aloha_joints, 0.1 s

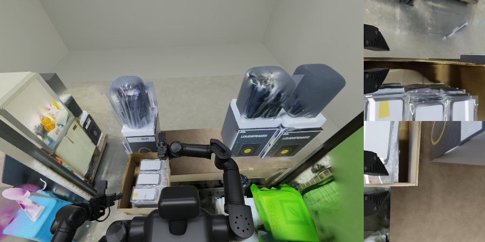R joints -91 -11 92 -89 -158 11 -81, 462 91 308, 27 3 -96, 5 -100 -1, 26. L joints 77 42 88 -147 117 68 30, 224 402 287, 42 0 -91, 1 -100 1, 31. Camera -73 -33 1329, 66 0 -75, -3 -100 -3
[1.337, 0.735, 1.531, -2.573, 2.039, 1.189, 0.530, 0.29, -1.585, -0.191, 1.607, -1.549, -2.760, 0.187, -1.408, 0.25]

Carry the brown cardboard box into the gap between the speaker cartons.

[1.279, 0.709, 1.365, -2.572, 1.851, 1.167, 0.455, 0.28, -1.551, -0.193, 1.655, -1.546, -2.711, 0.179, -1.355, 0.24]
